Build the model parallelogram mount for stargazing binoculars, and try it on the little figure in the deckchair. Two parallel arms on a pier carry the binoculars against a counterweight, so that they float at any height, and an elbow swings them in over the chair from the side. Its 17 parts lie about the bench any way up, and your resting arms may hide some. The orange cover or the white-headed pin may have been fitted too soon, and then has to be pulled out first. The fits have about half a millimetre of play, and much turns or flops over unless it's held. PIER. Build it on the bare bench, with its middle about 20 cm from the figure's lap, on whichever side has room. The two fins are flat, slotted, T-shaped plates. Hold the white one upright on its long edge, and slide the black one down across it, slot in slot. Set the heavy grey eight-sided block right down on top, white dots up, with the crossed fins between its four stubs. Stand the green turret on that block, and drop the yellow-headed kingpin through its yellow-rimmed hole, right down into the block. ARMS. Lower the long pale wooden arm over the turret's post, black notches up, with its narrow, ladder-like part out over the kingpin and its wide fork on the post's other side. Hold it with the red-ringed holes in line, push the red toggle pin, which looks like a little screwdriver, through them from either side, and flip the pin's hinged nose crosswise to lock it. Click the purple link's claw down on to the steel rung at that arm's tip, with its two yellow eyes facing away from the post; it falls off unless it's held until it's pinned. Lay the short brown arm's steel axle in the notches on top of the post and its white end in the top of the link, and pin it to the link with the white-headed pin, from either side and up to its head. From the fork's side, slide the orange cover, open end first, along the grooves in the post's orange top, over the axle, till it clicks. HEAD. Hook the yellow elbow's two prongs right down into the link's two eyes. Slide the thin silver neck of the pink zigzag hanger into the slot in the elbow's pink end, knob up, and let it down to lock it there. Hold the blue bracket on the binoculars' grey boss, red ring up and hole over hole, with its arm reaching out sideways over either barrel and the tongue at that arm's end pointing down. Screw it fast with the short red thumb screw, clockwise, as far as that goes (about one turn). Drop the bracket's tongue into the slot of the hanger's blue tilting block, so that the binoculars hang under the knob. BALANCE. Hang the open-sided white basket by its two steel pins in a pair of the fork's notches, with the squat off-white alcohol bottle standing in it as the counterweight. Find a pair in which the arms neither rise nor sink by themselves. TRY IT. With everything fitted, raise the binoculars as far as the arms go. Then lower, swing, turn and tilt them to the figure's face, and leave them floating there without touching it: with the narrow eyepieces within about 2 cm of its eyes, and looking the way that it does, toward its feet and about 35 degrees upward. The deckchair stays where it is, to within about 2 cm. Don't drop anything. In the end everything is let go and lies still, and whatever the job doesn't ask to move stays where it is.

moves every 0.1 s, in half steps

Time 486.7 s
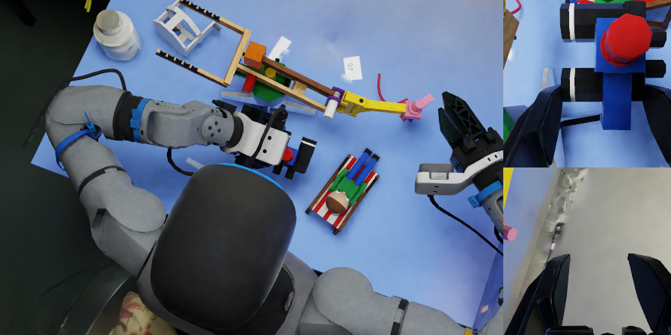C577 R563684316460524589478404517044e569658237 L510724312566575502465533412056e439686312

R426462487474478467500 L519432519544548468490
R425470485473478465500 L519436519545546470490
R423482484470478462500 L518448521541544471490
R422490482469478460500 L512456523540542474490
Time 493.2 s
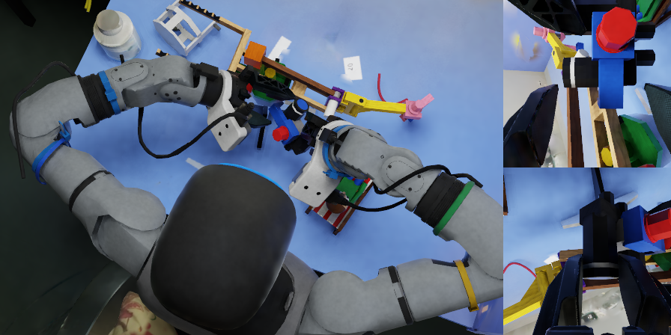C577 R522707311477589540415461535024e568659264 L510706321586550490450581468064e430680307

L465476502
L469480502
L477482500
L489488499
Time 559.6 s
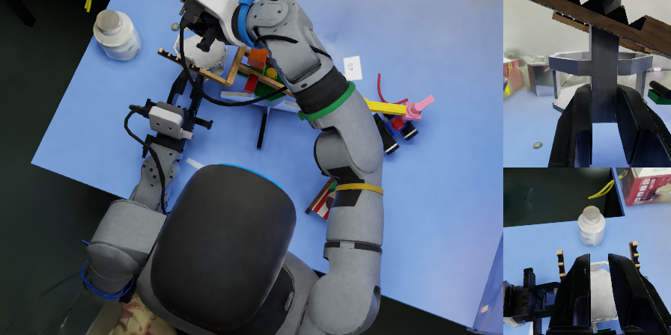C577 R477686348428559537546500589013e530669295 L477716342533474591594499466016e446721260

L504508501
L504504501
L504504501
L504504501
L504504501
L504504501
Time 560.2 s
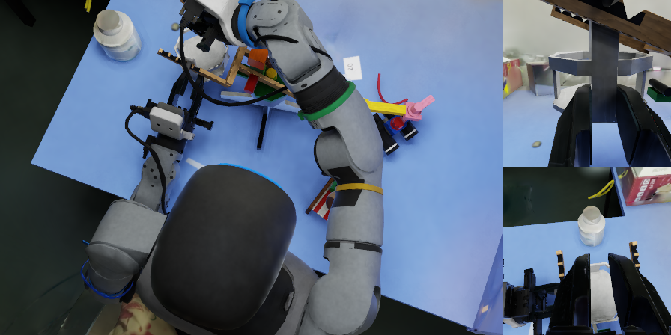C577 R477686348428559537546500589013e530669295 L477717342533474591594499466016e446721260

L504502501
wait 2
L500500500500500500516
L500500500500500500516
L500500500500500500513
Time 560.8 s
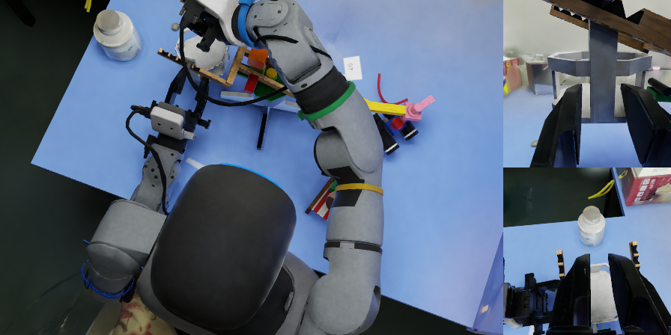C577 R477686348428559537546500589013e530669295 L478717342533474591594498466029e446721260

hold
hold
hold
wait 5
L497504491500500500529
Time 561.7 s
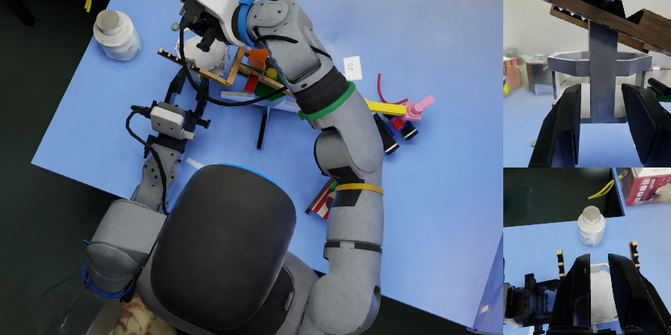C577 R477686348428559537546500589013e530669295 L478717342533474591594498466035e446721260

L494506481500500500529
L490508470500500500517
L489508468
L482506472498502501500
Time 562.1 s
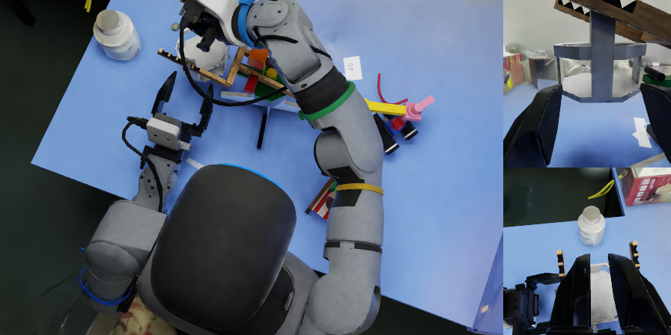C577 R477686348428559537546500589013e530669295 L476719338533476591594499466058e445720256

L477504476494502502500
L458502500483502506500
L438500521474502509500
L417498547463504515500
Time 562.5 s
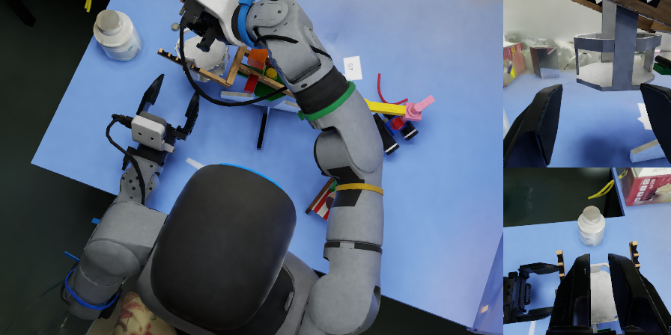C577 R477686348428559537546500589013e530669295 L469720338537487592593500463058e438716256

L407498561455504516500
L394496572447502518500
L387496577443502519500
L387496572445500519500
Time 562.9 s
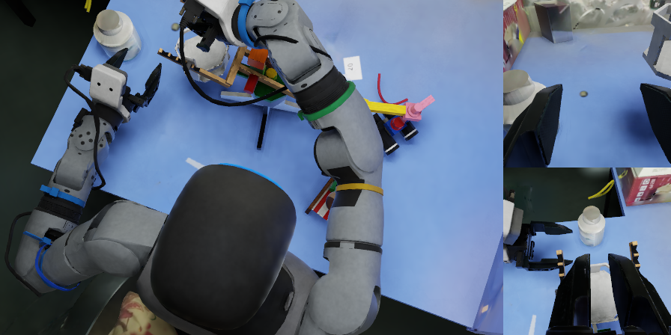C577 R477686348428559537546500589013e530669295 L453720350541522589591502458058e424705266

L391494569449498517500
L404492558458496514500
L416490550468496511500
L436490535479496505500
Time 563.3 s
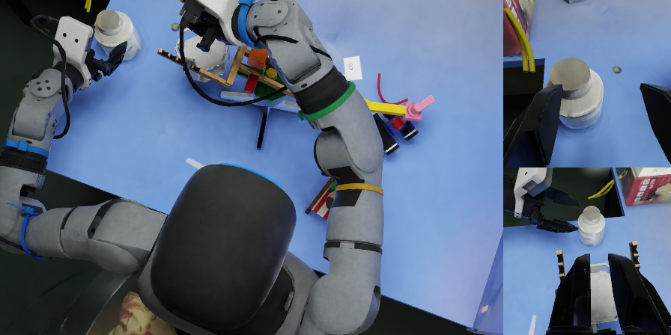C577 R477686348428559537546500589013e530669295 L439721359538547580590500457058e418695278

L450488526486496503500
L471490514492496501500
L482488510
L490486508
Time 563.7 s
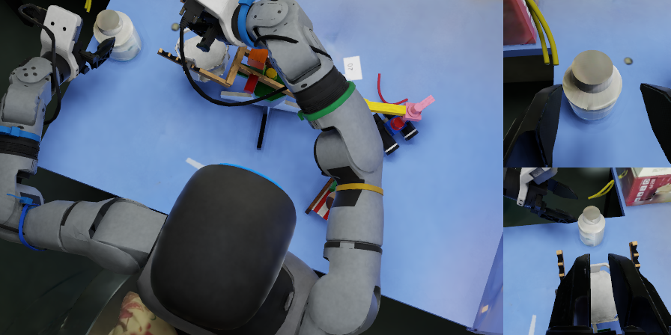C577 R477686348428559537546500589013e530669295 L435722360537553576590498457058e418692282

L492482509
L492480509506498498500
L492480509506498498500
L492482509506498498500
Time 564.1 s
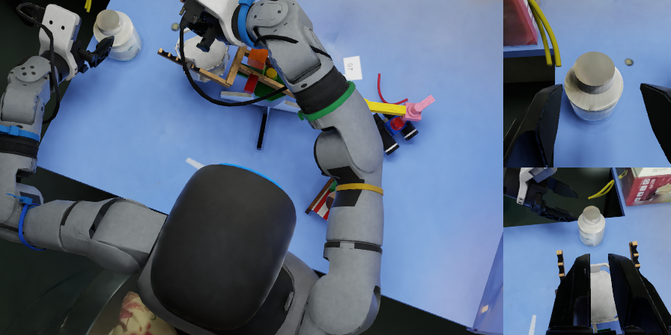C577 R477686348428559537546500589013e530669295 L435721361537552577591498458058e418692282

L496486506
L497490503
L499494503
hold
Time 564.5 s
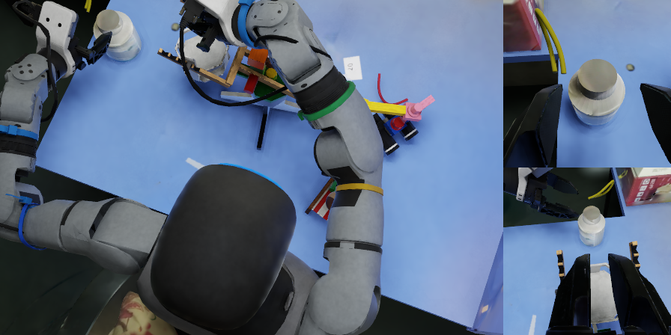C577 R477686348428559537546500589013e530669295 L434719361537551578591498458058e418692282

hold
hold
hold
L504508505
L508514512
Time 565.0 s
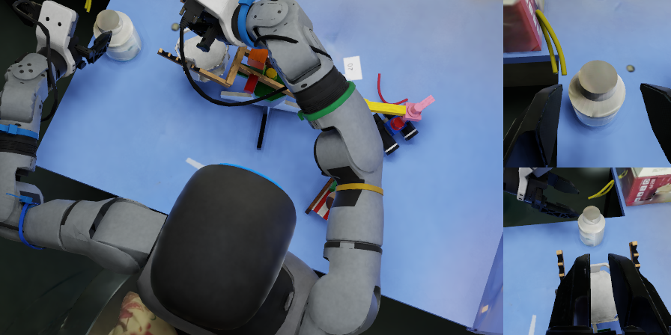C577 R477686348428559537546500589013e530669295 L435719362537550578591498458058e418692283

L512528521
L512538523
L510544524
L509546520
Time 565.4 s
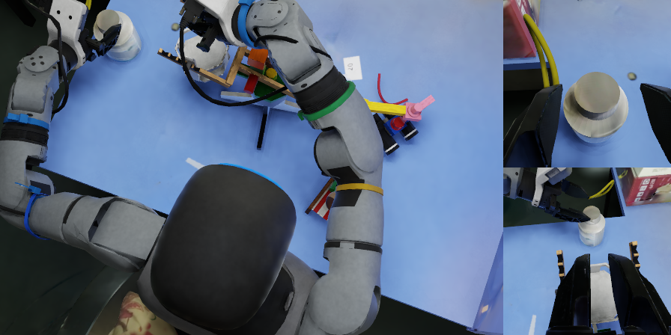C577 R477686348428559537546500589013e530669295 L438723367538549578591498458058e421695287

L508542516
L506538513
L505528509
L504522505
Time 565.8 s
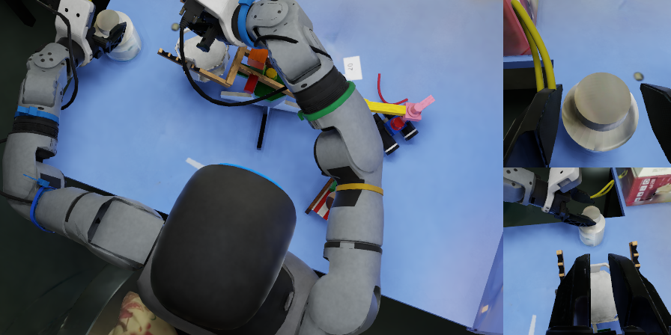C577 R477686348428559537546500589013e530669295 L438727370537550578591498458058e423697290

L504516501
L504510499
L504506501
L504504501
